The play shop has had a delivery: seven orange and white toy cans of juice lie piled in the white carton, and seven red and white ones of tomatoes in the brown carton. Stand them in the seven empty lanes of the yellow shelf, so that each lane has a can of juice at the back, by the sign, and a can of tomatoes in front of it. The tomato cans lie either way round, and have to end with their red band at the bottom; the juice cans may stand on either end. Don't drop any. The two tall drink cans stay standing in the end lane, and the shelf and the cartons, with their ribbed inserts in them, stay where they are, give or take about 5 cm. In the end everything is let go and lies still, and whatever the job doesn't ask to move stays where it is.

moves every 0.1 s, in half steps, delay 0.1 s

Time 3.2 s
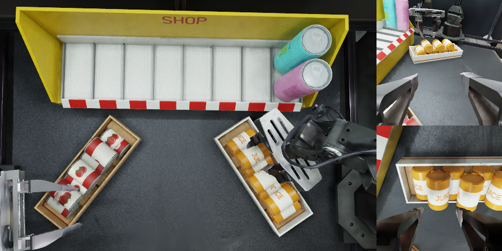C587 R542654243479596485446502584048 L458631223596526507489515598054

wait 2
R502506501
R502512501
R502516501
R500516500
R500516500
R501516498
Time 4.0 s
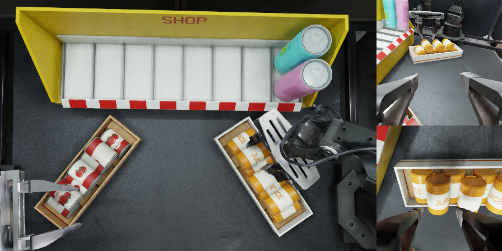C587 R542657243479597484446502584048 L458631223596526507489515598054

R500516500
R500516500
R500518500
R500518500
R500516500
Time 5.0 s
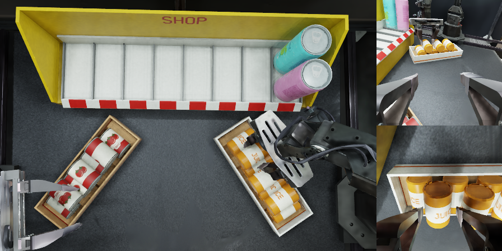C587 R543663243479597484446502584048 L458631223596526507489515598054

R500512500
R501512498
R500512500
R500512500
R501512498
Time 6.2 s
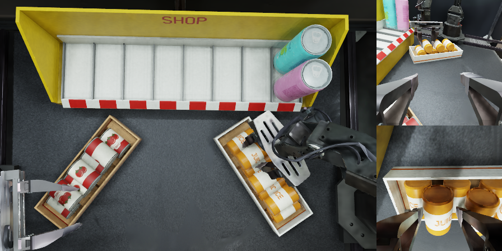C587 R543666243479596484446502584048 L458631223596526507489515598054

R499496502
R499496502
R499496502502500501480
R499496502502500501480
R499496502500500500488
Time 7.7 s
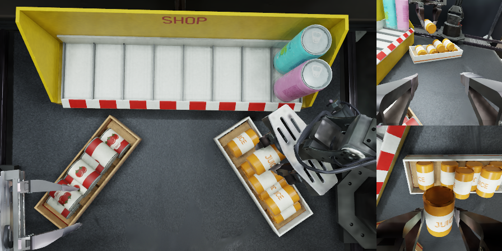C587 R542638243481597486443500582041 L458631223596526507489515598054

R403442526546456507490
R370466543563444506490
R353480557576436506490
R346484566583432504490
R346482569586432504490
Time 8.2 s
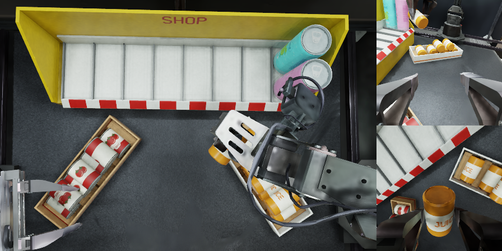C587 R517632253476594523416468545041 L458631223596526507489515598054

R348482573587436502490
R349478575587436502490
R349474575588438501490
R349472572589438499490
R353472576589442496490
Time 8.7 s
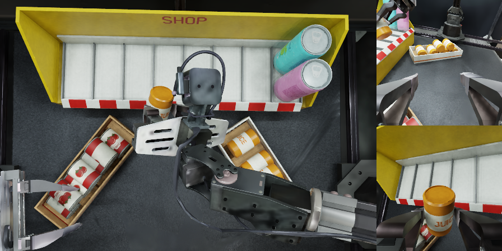C587 R485631272456566561410462478041 L458631223596526507489515598054

R357472578590446495490
R374470572583454494490
R389472564575460495490
R414472550555470496490
R434474539540480499490
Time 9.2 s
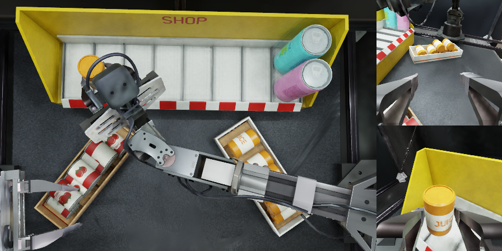C587 R458631286436532569425494434041 L458631223596526507489515598054

R443482546522490502490
R442490553510496503490
R449492549
R458490538499502507490
R475480518499500507490
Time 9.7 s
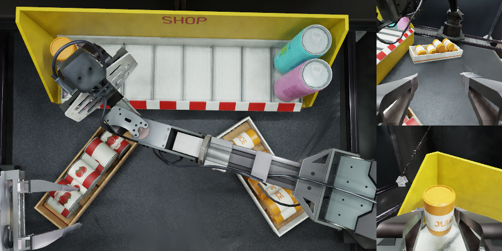C587 R447636296433527570428501431041 L458631223596526507489515598054

R488472505499500507490
R493466499502500507490
R496464499502500507490
R496466499503500505490
R494464498502498507490
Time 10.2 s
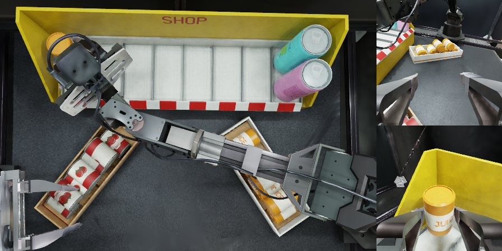C587 R446636297433527569428500431041 L458631223596526507489515598054

R497468497
R498476499
R498476499
R500476500
R501478498
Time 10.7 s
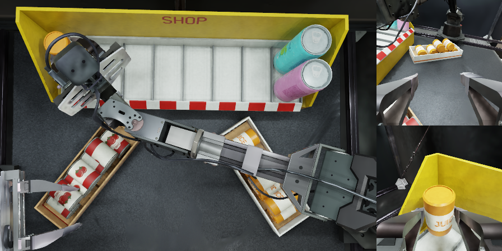C587 R445635297433526569428500430041 L458631223596526507489515598054

R501484498
R501492498
hold
hold
R500506500
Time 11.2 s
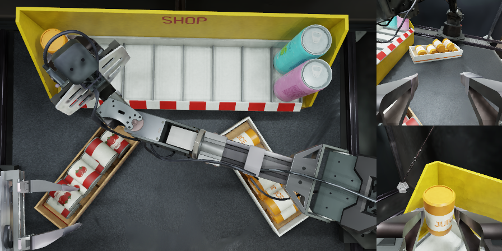C587 R445632297432525569428498430041 L458631223596526507489515598054

R499506504500502497490
R499506510499502494490
R498504509
R499512507497500495490
R499514504
R501518506
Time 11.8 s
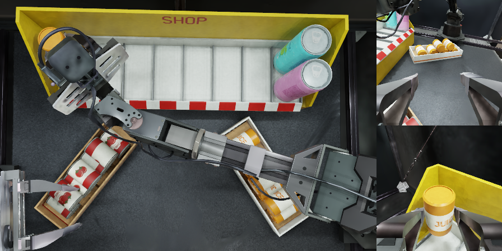C587 R445631297433527569428499430041 L458631223596526507489515598054

R499516507
R499514507
R499514507
R500520503
R500520503
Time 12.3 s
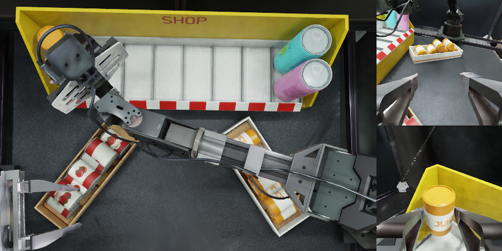C587 R445631297433527569428499430041 L458631223596526507489515598054

R500522500
R500522500
R501524498
R501530498
R503532497
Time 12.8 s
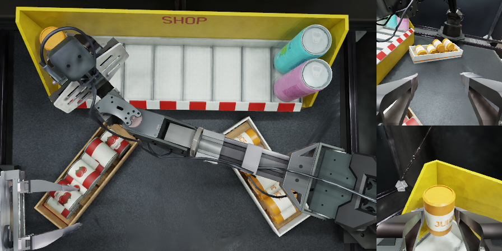C587 R445633298433526569428499431041 L458631223596526507489515598054

R503532497499500494490
R501534496
R501534496
R501530496
R502532494
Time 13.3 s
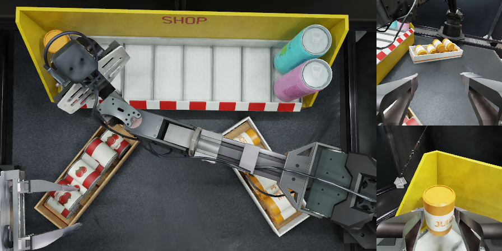C587 R445637298433527569428501431041 L458631223596526507489515598054

R502534494
R502532494
R499530494
R499532494
R499532494
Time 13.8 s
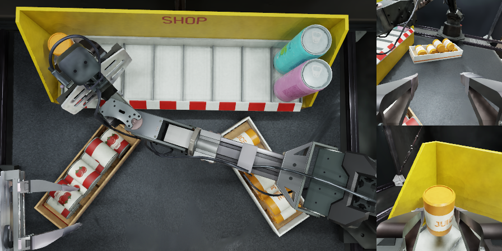C587 R445641298434527570428501431041 L458631223596526507489515598054

R502530494
R502532494
R502532494
R501534496
R501534496
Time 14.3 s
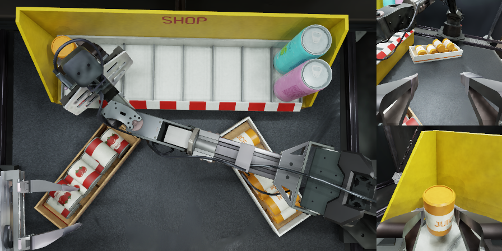C587 R445644298433527570428501431041 L458631223596526507489515598054

R501534496
R502530494
R504530495
R504526495
R504528495
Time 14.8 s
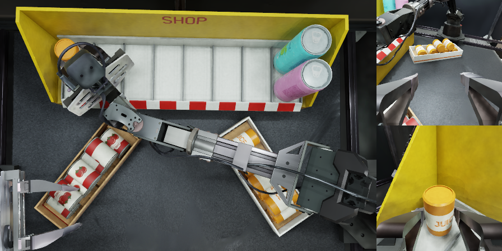C587 R445647298433527570428501431041 L458631223596526507489515598054

R501526496
R503528497
R503530497
R500500500500500500490
hold
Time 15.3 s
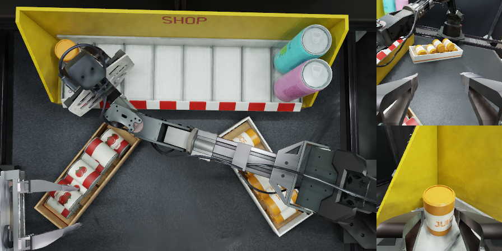C587 R445648298433526570428501430041 L458631223596526507489515598054

hold
hold
R500502500500500500514
R500500500500500500507
R500498500
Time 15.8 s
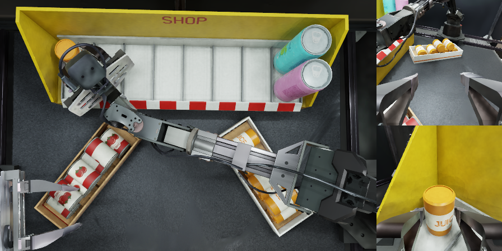C587 R445648298433526570428500431049 L458631223596526507489515598054

R498498499
R506494484
R514492467
R532478443
R541452422
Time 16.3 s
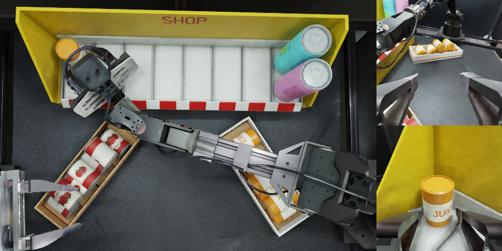C587 R449651296435528570427501432048 L458631223596526507489515598054

R565442398495500506500
R585442383489504507500
R621448374470518508500
R648460373453530513500
R668474383435544516500
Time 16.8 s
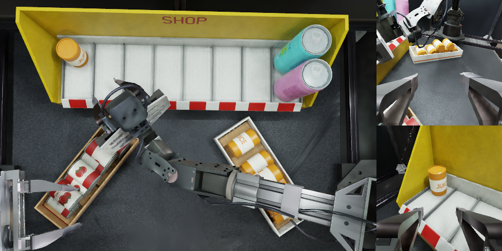C587 R470641273441537571420486441048 L458631223596526507489515598054

R677486397423554514500
R670502415417560512500
R658514426416562510500
R650524435415564508500
R647524440415566508500
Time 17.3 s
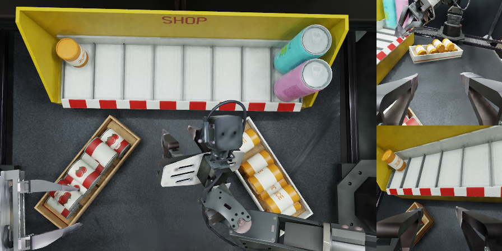C587 R505639255465573559410457500048 L458631223596526507489515598054

R643524437414566506500
R643524437414568504500
R638526428415564502500
R634524424415560499500
R617522426422550500500
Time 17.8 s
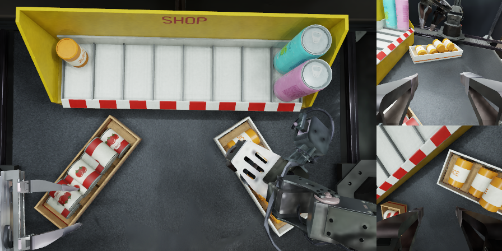C587 R535641240480597515429475566048 L458631223596526507489515598054

R600522430430542499500
R566528443450528500500
R540534455467516499500
R516562474484506497500
R506588487493502496500
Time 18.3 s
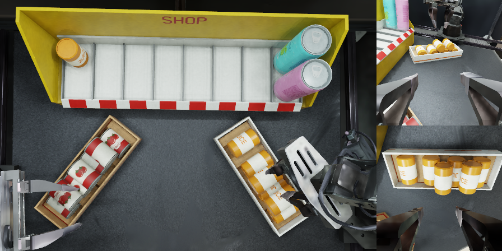C587 R548643230476596486445498584048 L458631223596526507489515598054

R505588494495502493500
R511578493495500491500
R514554493496500489500
R512536495496500492500
R512526495496500492500
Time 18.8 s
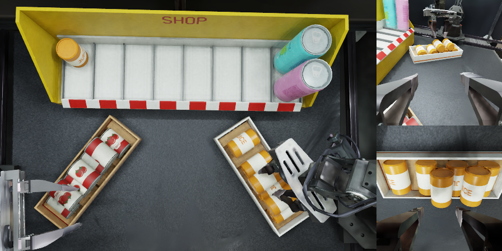C587 R548653230476596486446499584048 L458631223596526507489515598054

R512524495496500492500
R512524495496500492500
R512522495498500493500
R508516496
R505510497
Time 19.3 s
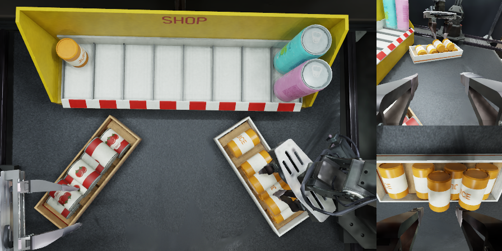C587 R549656229478596485446501584048 L458631223596526507489515598054

R503506497
R501504498
hold
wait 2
R498512499
R496524499
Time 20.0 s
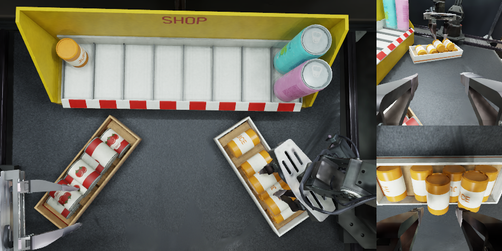C587 R549657229479597485446502584048 L458631223596526507489515598054

R496534499
R496540499
R500536497
R503528497
R503518497
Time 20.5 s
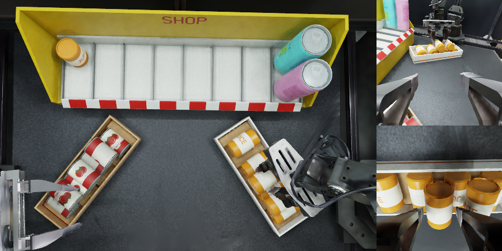C587 R549664229479597485447502585048 L458631223596526507489515598054

R500510497
R500506497500498500481
R500502497500498500481
R503502497498498499488
R503500497500498497488
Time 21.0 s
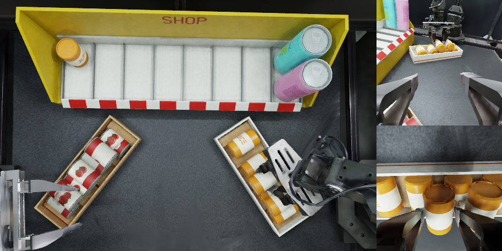C587 R549666229479597485447502585041 L458631223596526507489515598054

R500474497500498500488
R498450499
R490410499503494500490
R484384500506490502490
R461376512519476503490
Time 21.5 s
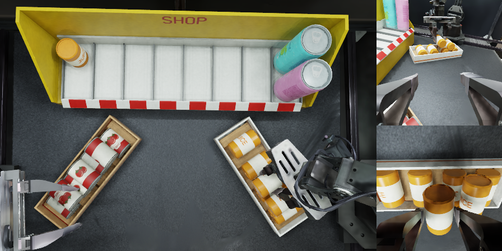C587 R549655229482597484444503583041 L458631223596526507489515598054

R439380530530466502490
R401404556550450500490
R376426574562440497490
R356446588573436496490
R350456596578436497490
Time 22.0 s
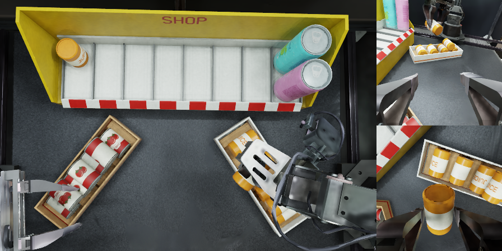C587 R529638241486598514418481553041 L458631223596526507489515598054

R349460600582440495490
R350458602583442494490
R353454601586446494490
R354450600587450492490
R356444598590456492490
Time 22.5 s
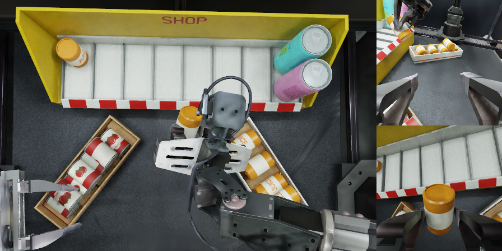C587 R498635264477576561404474497041 L458631223596526507489515598054

R357440597592458493490
R372442594586466494490
R385440594579474496490
R416446581561484499490
R443450572544490503490
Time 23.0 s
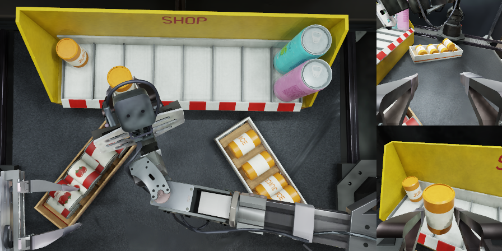C587 R472632283463535586408496462041 L458631223596526507489515598054

R456464575526496506490
R461478582513498506490
R467494571508500509490
R471502559504500511490
R480510527502500510490
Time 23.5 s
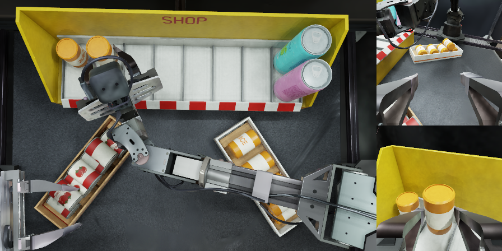C587 R464639298462528588408501460041 L458631223596526507489515598054

R489512507504500508490
R493494496505498507490
R494480495505498507490
R495470496503498505490
R495466496503500505490
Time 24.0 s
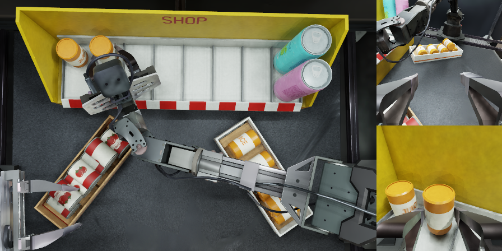C587 R463646299461528588409500460041 L458631223596526507489515598054

R495464496503500505490
R495464496502500507490
R493458496504498508490
R494460495504498508490
R493460496502500507490
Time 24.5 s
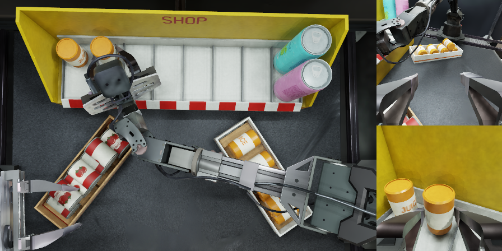C587 R463646299461527588409500460041 L458631223596526507489515598054

R495464496502500507490
R497464497503500505490
R497472500
R497482500
R499492502
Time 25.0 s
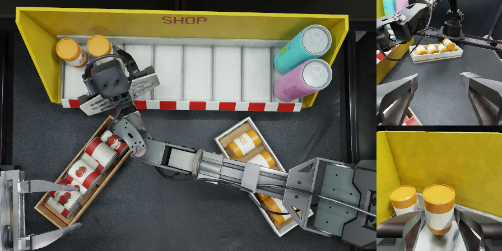C587 R463643298461526588409499460041 L458631223596526507489515598054

R500496500
R500496500
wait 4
R500514500498500499490
R500528500498500496490
R500540500498500493490
R500552500496500492490
R502554501496500492490
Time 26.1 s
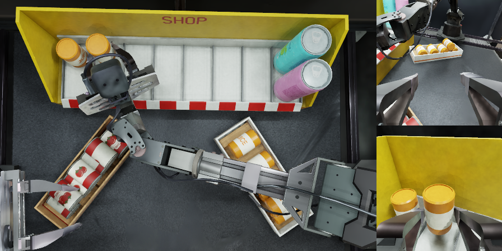C587 R463642298461525588408498460041 L458631223596526507489515598054

R502554501496500492490
R502546501498500493514
R502540501498500493509
R503536500498500493505
R501534498498500493500
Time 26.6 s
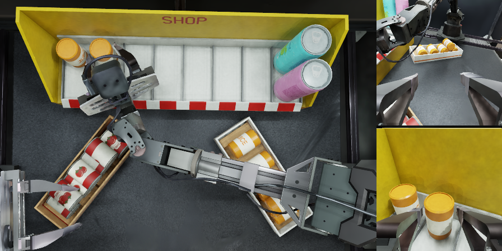C587 R462644298461526588409499460050 L458631223596526507489515598054

R506530477498500493500
R512524458499498494500
R523514425499498494500
R530494408
R551486389490502499500
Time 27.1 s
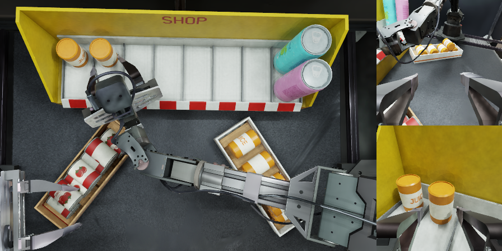C587 R465644288461527588409501459049 L458631223596526507489515598054

R573490378482506500500
R608492371464514506500
R634500367450524510500
R654510381434534513500
R665520393425540515500
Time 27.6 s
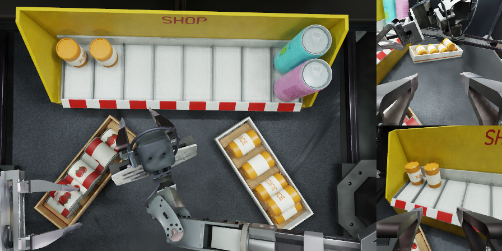C587 R487637259467548582406482473049 L458631223596526507489515598054

R663532414419546516500
R655540429420550514500
R650546432420552511500
R650548435421554510500
R649548434420556509500
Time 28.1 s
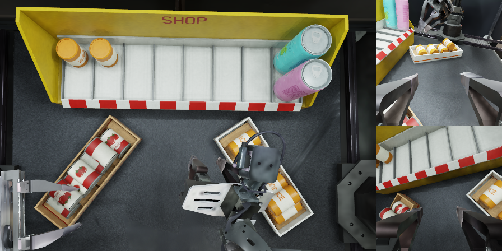C587 R519637241479584550410463525049 L458631223596526507489515598054

R644546430421556507500
R641546425421556504500
R638544419422556503500
R624542424428550499500
R608540426434544497500
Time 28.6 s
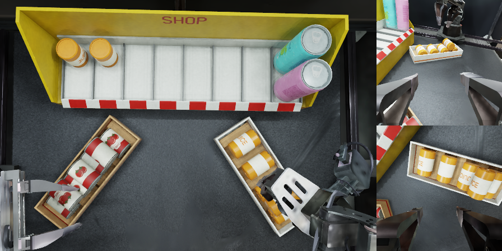C587 R549638225479598504434483573049 L458631223596526507489515598054

R575544445453530497500
R546548460469520497500
R521576478482510493500
R508602491489506488500
R505602497494504485500
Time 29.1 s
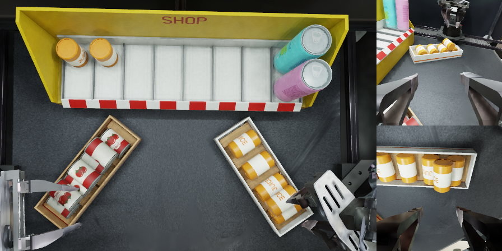C587 R557644217473595487444496583049 L458631223596526507489515598054

R511590499496502483500
R514566496494502485500
R515550497494502485500
R515540497494502485500
R515538497494502485500
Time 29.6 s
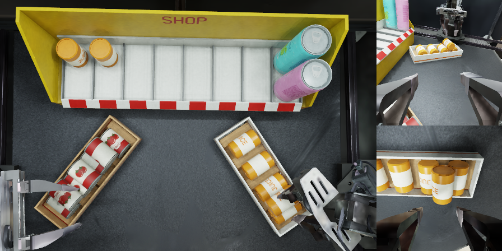C587 R557651217474596487445497583049 L458631223596526507489515598054

R515536497495502488500
R515536497496502486500
R511526499496502489500
R508516499498502493500
R506508499
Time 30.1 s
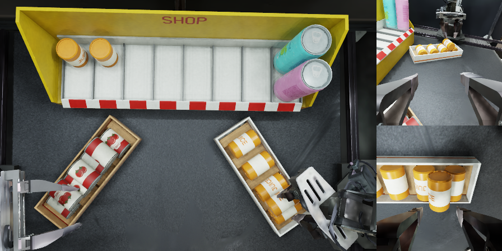C587 R558655217479597485445501584049 L458631223596526507489515598054

hold
hold
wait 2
R497512500 L504504498502502507500
R496524499500500503500 L508510499503502513500
R497538497 L517524501517506533500
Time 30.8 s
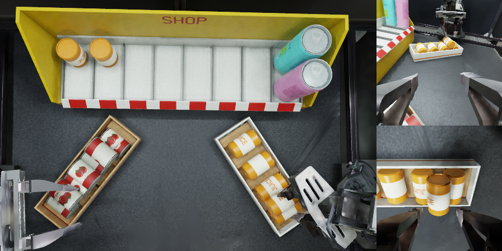C587 R558658217480597485446501584049 L458633223595530507489514598054

R497542497 L525538505530510551500
R498536499 L510554503544524576500
R500528497498498499500 L494564501551534592500
R501518498 L467552496539536603493
R503512500 L446538499535536605493
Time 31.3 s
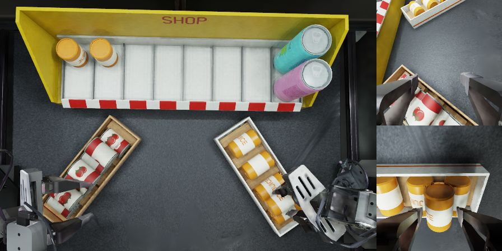C587 R558665217480597485446502584049 L457647223563577508510482598051

R501504498500500500479 L433506502530540601500
R501502498500500500479 L429486501525542599500
R500502500500500500488 L430462496515542591500
R501502498500500500488 L434446495509540586500
R501500498500500500488 L457454495506530562500
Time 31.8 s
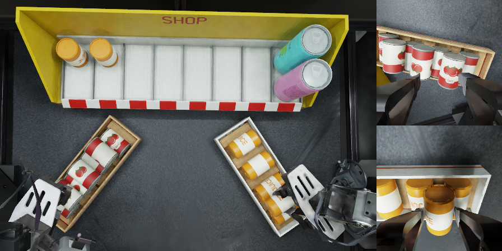C587 R559666217480597485446502584041 L441645223495599514555491583047

R503500497 L478468495502520541500
R501476498 L495516496502510517500
R497454500 L503556500500502503500
R494418501502496501490 L500562500
R490394502503494503490 L493552502500498500500
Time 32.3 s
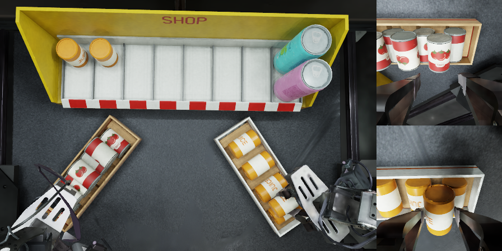C587 R560660217482597485446503584041 L439650222480597516563500578047

R473386517513486500490 L493526502
R456384531521476500490 L496510502
R425402555538462498490
R402420574551452498490 L497498503
R382442592561446496490 L497498503
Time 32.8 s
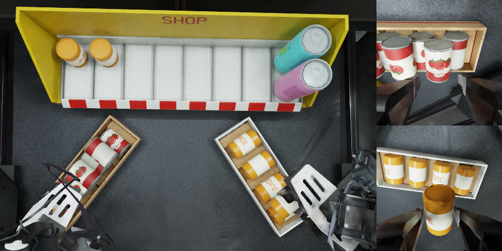C587 R549641226486599501430490570041 L438654222479597516563501578047

R373458602568444494490 L497498503
R368464606572446492490
R366462607575448492490
R368460606576450490490
R369456607577452489490
